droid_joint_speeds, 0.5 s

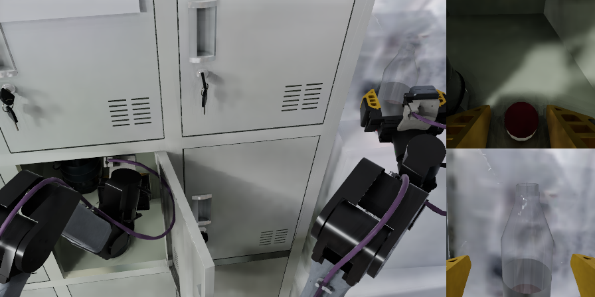R joints -49 109 57 72 -39 6, 403 -537 498, 95 -14 26, -18 -98 11, 93. L joints -34 131 62 44 -28 -12, 487 -10 231, 92 -7 -38, -7 -100 1, 50. Camera -230 -77 1112, 66 -13 -74, -16 -99 3

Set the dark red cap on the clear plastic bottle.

[0.05, 0.07, 0.14, -0.09, 0.04, -0.02, 0.00, 0.00, 0.00, 0.00, 0.00, 0.00, 0.00, 0.47]
